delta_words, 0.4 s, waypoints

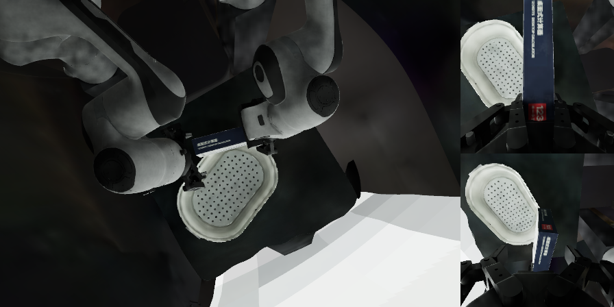R -79 960 46, 29 95 11, -37 0 93, 85. L 53 1036 104, -33 94 -10, -26 1 97, 31. Camera 1252, 0 100 5, 100 0 0

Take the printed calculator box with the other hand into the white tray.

R right 18 down 14 near 1 tipaway 1 cw 1 tipright 1 L up 7 near 13 tipaway 1 ccw 6 close 31
